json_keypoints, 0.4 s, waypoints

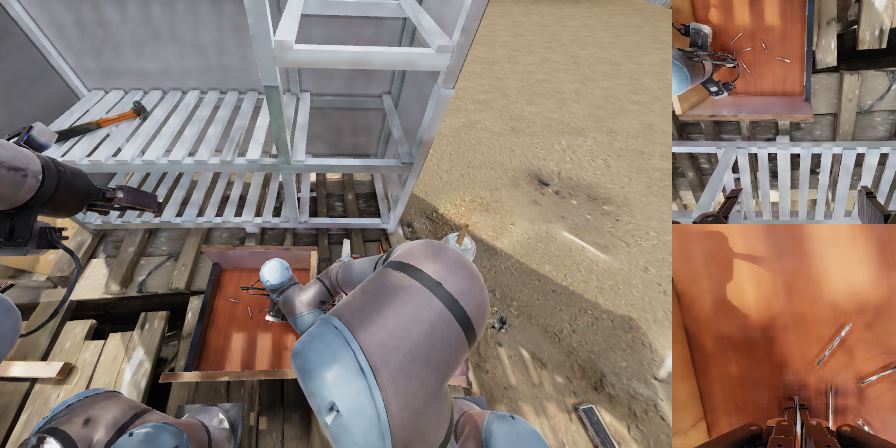R 361 159 40, 7 6 -100, 22 97 7, 5. L 378 367 553, 47 0 -88, 0 100 0, 87. Camera 86 3 897, 59 -2 -81, -2 -100 1
{"right": {"points": [352.6, 152.4, 159.7, 358.2, 147.1, 39.3, 363.7, 171.1, 41.1]}, "left": {"points": [321.2, 366.7, 659.2, 378.0, 420.6, 553.6, 377.7, 313.3, 553.2]}}

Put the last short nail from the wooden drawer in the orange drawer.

{"right": {"points": [353.1, 154.1, 157.6, 358.5, 148.6, 37.2, 364.1, 172.7, 39.0]}, "left": {"points": [321.3, 366.7, 659.2, 378.0, 420.7, 553.6, 377.8, 313.2, 553.2]}}
